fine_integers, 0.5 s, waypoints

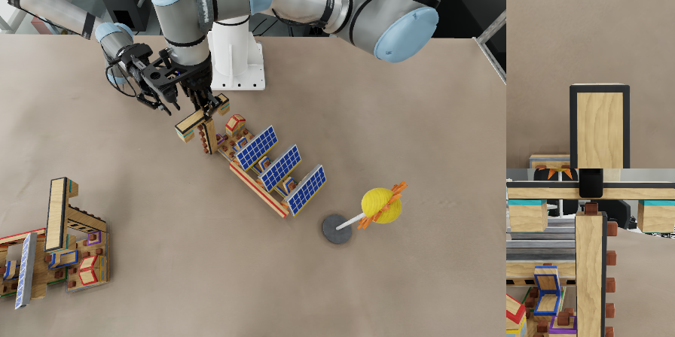R 295 -187 99, 73 61 -31, 65 -76 1, 31. L 397 -74 206, 0 0 -100, -74 -67 0, 31. Camera 800 5 697, -43 7 -90, 6 100 5
29534,-18734,9912,-21289,-7906,-15443,3073,39716,-7406,20566,28708,-12718,35,3148

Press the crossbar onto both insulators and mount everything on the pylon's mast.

29583,-18813,9980,-21278,-7868,-15469,3039,39679,-7151,20335,28727,-12701,24,31
